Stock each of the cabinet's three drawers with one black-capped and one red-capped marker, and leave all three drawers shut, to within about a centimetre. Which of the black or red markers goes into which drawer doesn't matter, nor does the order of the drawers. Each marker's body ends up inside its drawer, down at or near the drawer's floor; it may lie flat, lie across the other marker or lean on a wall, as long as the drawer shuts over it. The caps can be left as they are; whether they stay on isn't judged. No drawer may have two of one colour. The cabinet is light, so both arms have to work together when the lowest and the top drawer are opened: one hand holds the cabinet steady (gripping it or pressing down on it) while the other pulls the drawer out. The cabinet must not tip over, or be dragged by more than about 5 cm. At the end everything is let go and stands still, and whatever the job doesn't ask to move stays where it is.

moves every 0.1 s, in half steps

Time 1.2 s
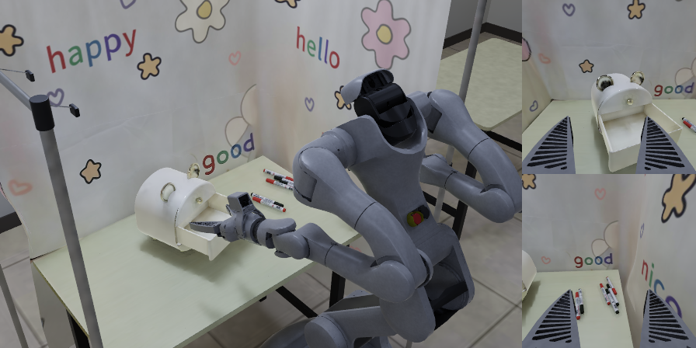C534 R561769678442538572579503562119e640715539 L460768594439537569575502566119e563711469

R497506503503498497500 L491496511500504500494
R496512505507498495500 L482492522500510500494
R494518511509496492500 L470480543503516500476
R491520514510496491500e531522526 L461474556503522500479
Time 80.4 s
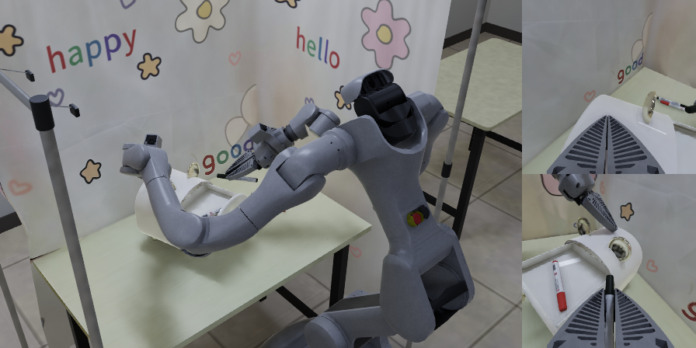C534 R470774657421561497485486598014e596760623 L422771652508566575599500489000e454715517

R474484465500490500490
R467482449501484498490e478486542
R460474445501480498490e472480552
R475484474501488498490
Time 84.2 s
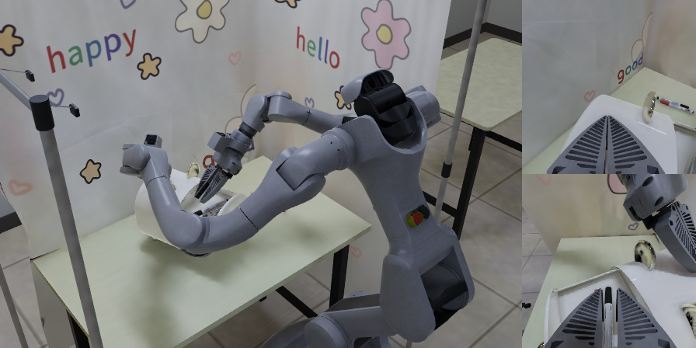C534 R450774627440569459443500582023e575741650 L422771652508566575599500489000e454715517

R523458482485516521500
R535466474484520523500
R554478464485522521505
R561482457488524521505
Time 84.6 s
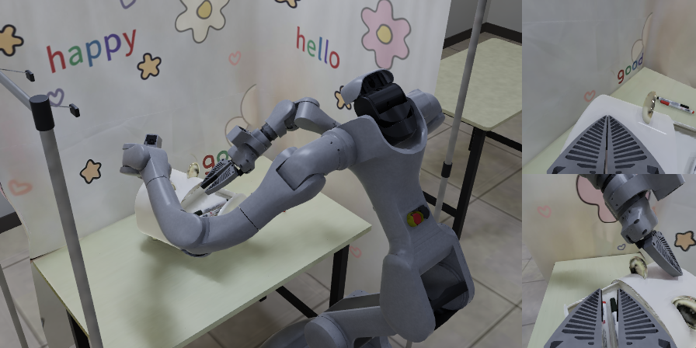C534 R456764624423552463456498590026e589753638 L422771652508566575599500489000e454715517

R547496466493516512500
R548504470496518507505
R556496476498528512505
R553498471495522509500
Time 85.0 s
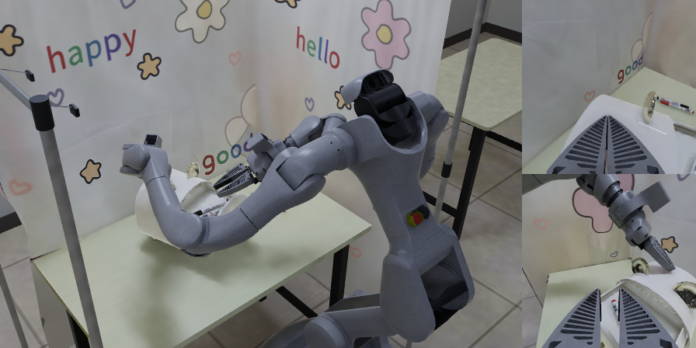C534 R466761618414544474470497595031e605761620 L422771652508566575599500489000e454715517

R557512472496524505507e588512407
R561518480501532506506
R553522474499522504500
R548532477497524503506
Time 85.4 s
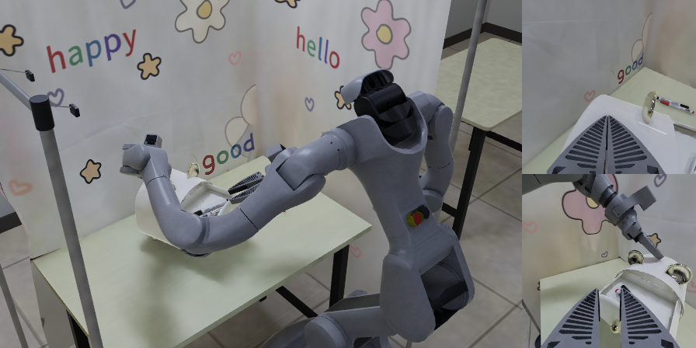C534 R476764615409540491489497599037e623762602 L422771652508566575599500489000e454715517

R548546486500532500506
R538536479498522499500
R526544491496524499500 L501504498
R522558505497534500500 L500506497
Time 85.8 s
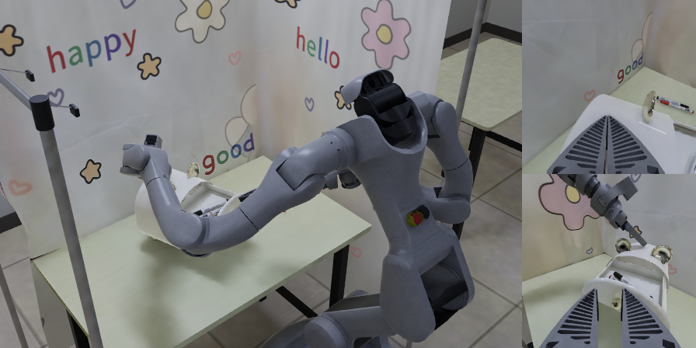C534 R483772614409540510510497599041e636755584 L422771652508566575599500489000e454715517

R517548496497520497500 L500506497
R502540501496520499500 L500504497
R489542519497530500500 L500504497
R475536518496524502500 L500504497
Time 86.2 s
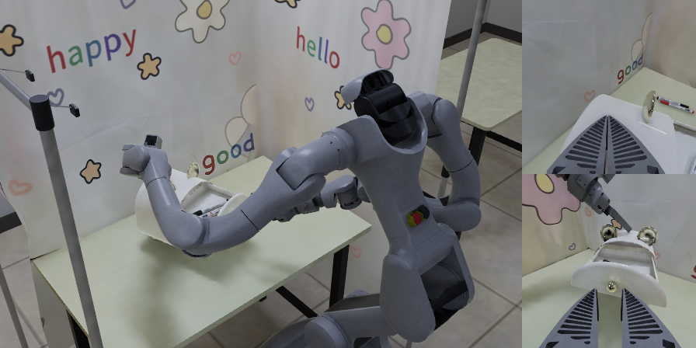C534 R483782616412541525527500596041e637751573 L422771652508566575599500489000e454715517

R462518523497518503500 L500504497
R446502533500510503500 L500504497
R432492537 L498504499
R453492528 L500504500
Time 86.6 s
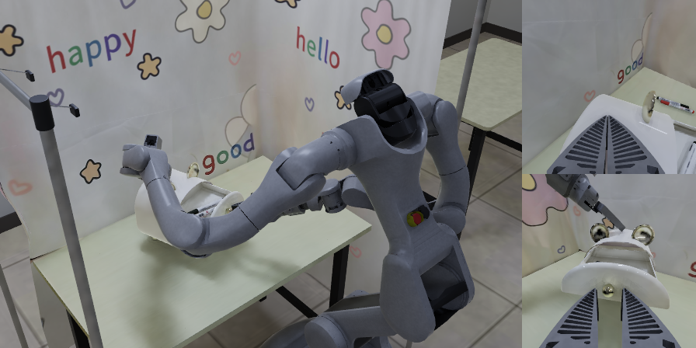C534 R474784622414540530534501594041e626753571 L422771652508566575599501489000e454715517

R453494528 L501504498
R440498531
R442496532
R440494531
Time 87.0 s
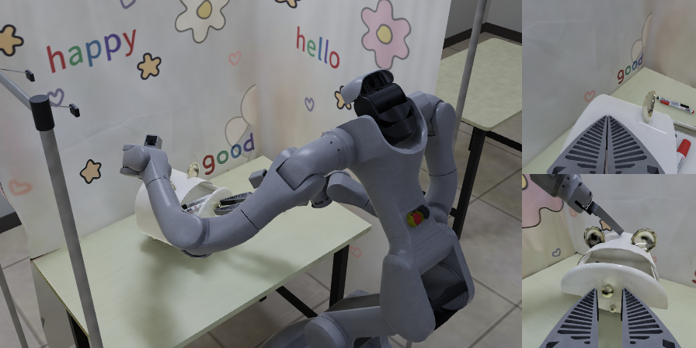C534 R464784628414540530534501594041e615756574 L422771652508566575599501489000e454716517

R435496534
R443496531
R449494527
R449494527
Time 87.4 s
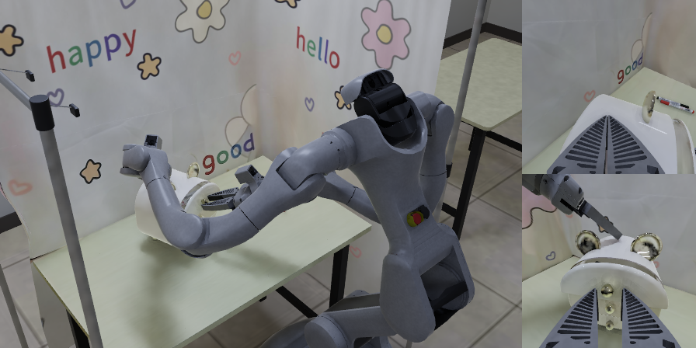C534 R453784634414540530534501594041e604758579 L422771652508566575599501489000e454716517

R463494519
R477494509
R498500496
R513504487
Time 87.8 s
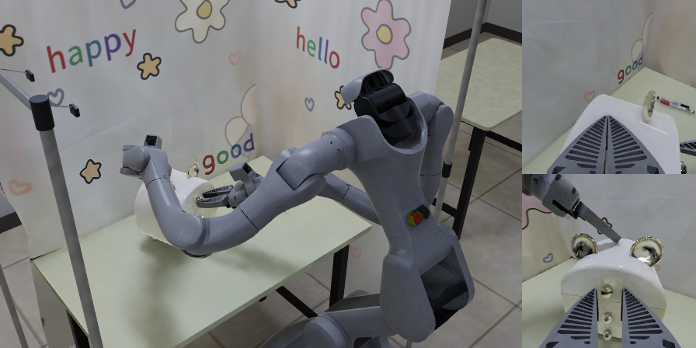C534 R451784636414540531534501594041e601758580 L422771652508566575599501489000e454715517

R528520479498500499500 L500500500
R534532471498502499500 L500496503
R526552475498506496500
R516566484498510493500
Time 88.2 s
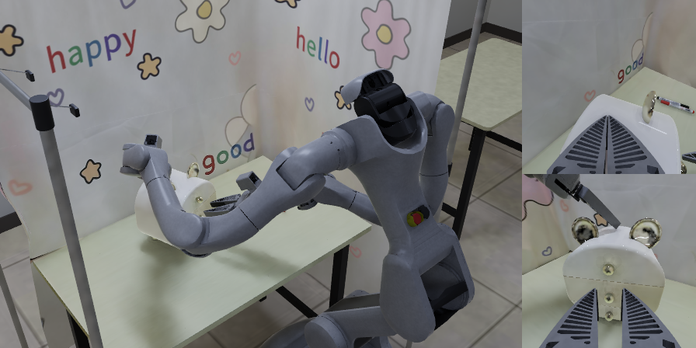C534 R457792633416543533537501593041e606757576 L422771652508566575599500489000e454715517

R507558488498508493500
R499556492497508495500
R495564496498510493500
R494564498498512493500
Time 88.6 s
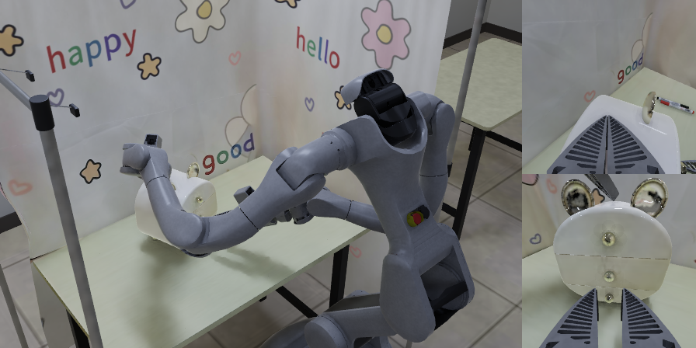C534 R457805632421548538544501590041e604755573 L422770652508566575599500489000e454715517

R494540498498508496500
R496530499498506499500
R496532502498506499500e491504511
R496532499497504497500e490506515
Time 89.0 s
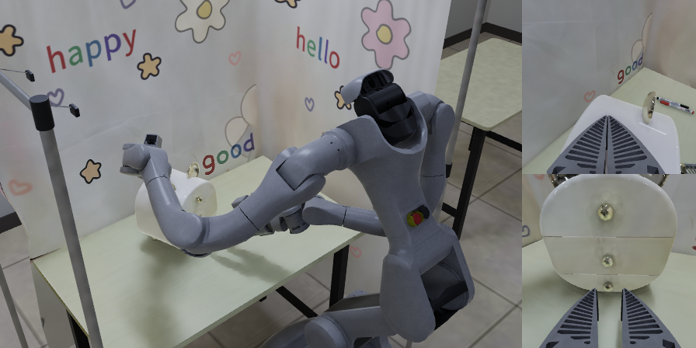C534 R458814632424551541549502587041e601754572 L422770652508566575599500489000e454715517

R492520501501502498500
R491514498501502498500
R491510498
R491506498500502500500e496506515
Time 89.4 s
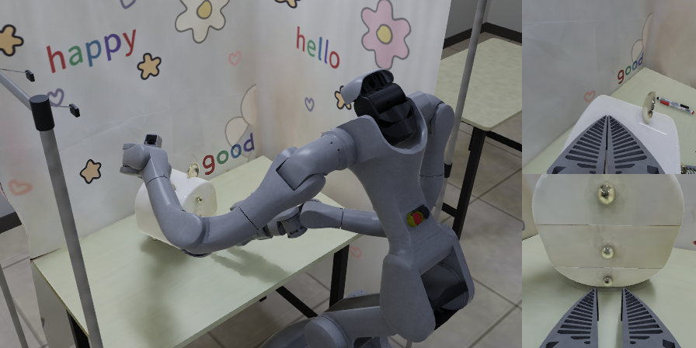C534 R457818631426552542550501586041e599755573 L422770652508566575599500489000e454715517

R493504499e496508517
R492504501
R494504501502502501500
R494504498
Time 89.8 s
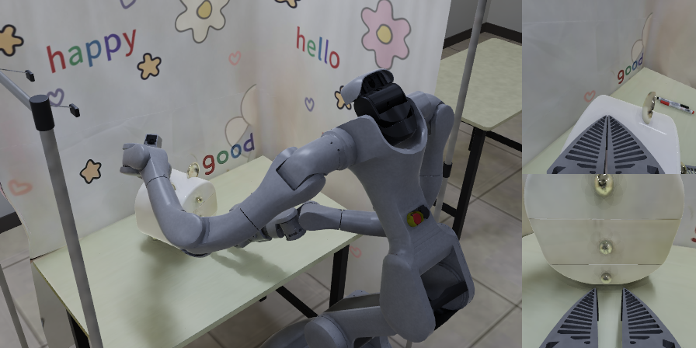C534 R457820632427553544552501585041e599755575 L422770652508566575599500489000e454715517

R493502496e497506513
R493500496e498506514
R493496502
R494494498
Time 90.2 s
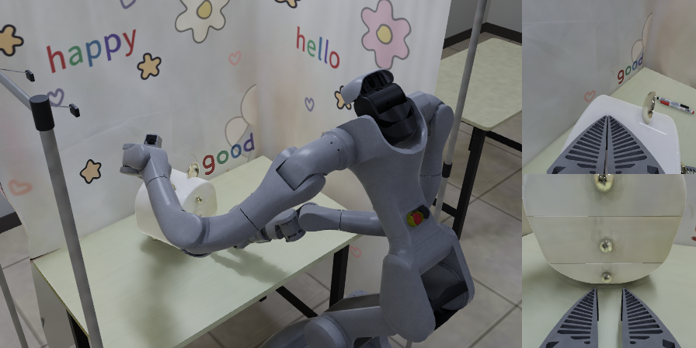C534 R457820632427553544552501585041e599756576 L422770652508566575599500489000e454715517

R494494498
R494494498
R496496499
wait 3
R492500504 L500504497
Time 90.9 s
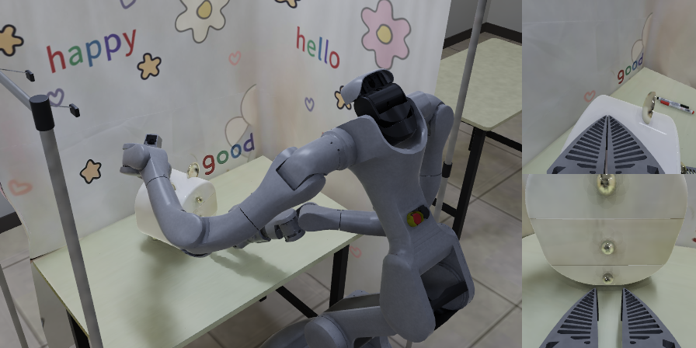C534 R456820632427552544552501585041e598756577 L422771652508566575599500489000e454715517

R482500509 L501508496
R469498516 L500506497
R460496524 L500504497
R466494522e470504530 L500504497
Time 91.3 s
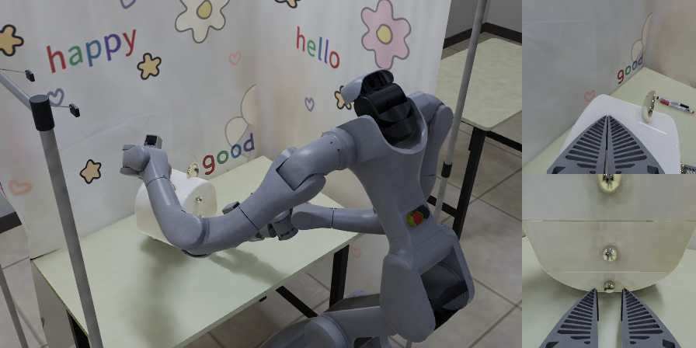C534 R451820634427552544552501586041e593756579 L422771652508566575599500489000e454715517

R478494513e484506528 L500504497
R493496512501500498467 L500504497
R498498506501500498467 L500504497
R500502503500500500487 L500504497
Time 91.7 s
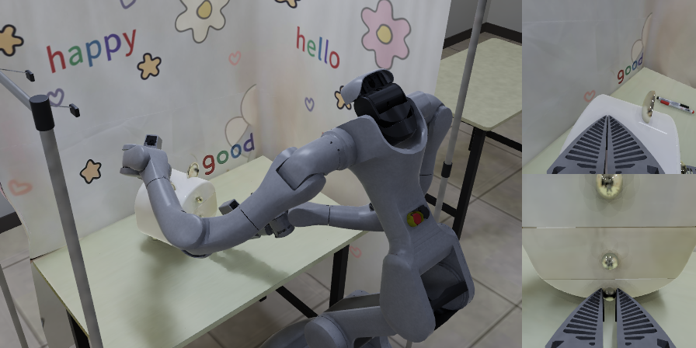C534 R449820635427552544552501586020e592757582 L422771652508566575599500489000e454716517

R500500503500500500489
R502500501500500500489
R502500501500500500489
R510500498
R518500491
R540502476
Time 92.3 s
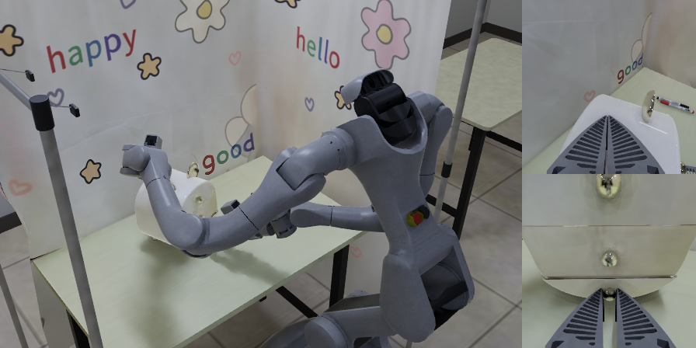C534 R451820634427552543552501586020e595757581 L422771652508566575599500489000e454716517

R558502468
R566502461
R569502461
R550502471
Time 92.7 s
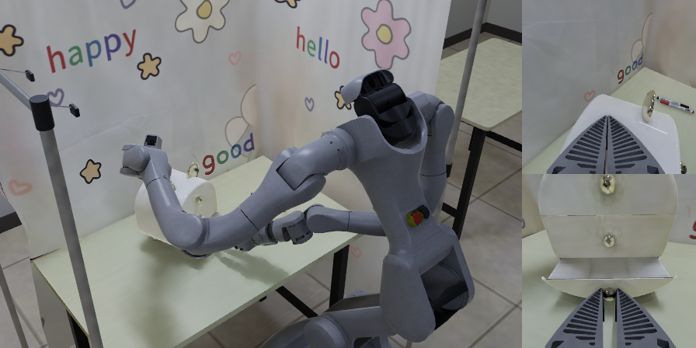C534 R462819627427552543552502586020e606757576 L422771652508566575599500489000e454716517

R546502473
R550502471
R550502471
R530502483
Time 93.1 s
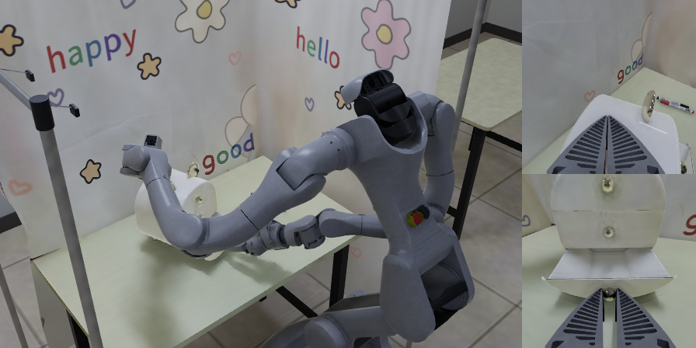C534 R471819623427552543552502586020e614756574 L422771652508566575599500489000e454716517

R524502486
R526502485
R527502483
R524502486
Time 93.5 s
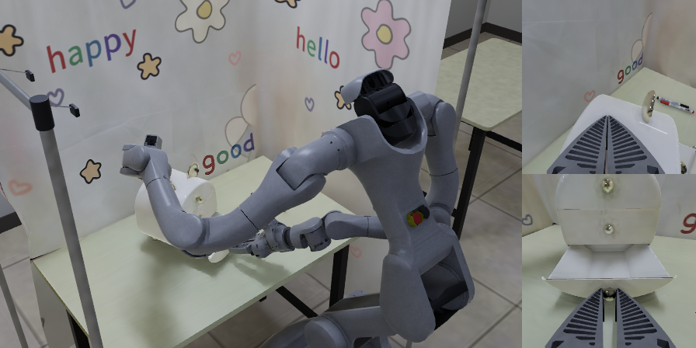C534 R475819620427552544552502585020e618755572 L422771652508566575599500489000e454716517

R519502490
R514502493
R511502493
R514502493
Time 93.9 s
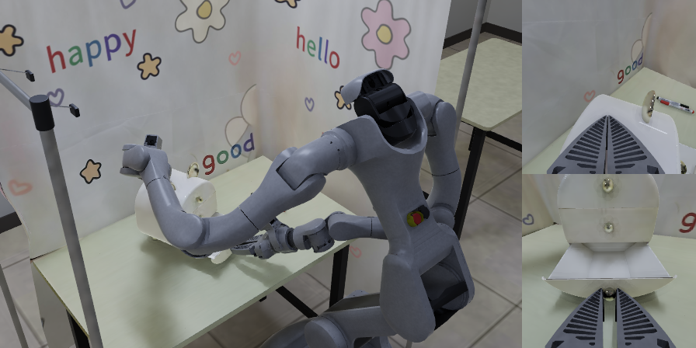C534 R477819619426552543552502585020e620754572 L422771652508566575599500489000e454716517

R514502493
R509502495
R505502497501500498524 L500500500
R505502497501500498524 L500496503
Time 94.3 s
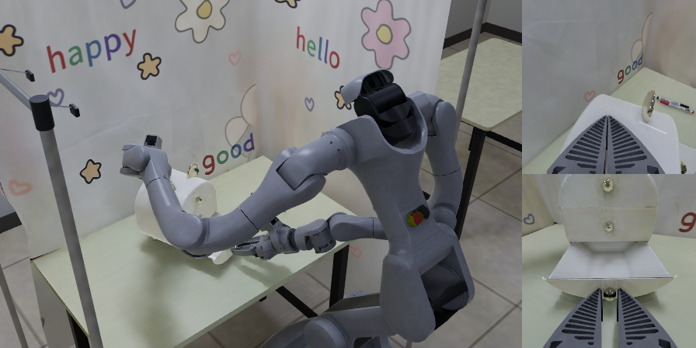C534 R478820618427552543552502586033e621754571 L422771652508566575599500489000e454716517

R504502498501500498517
hold
hold
hold
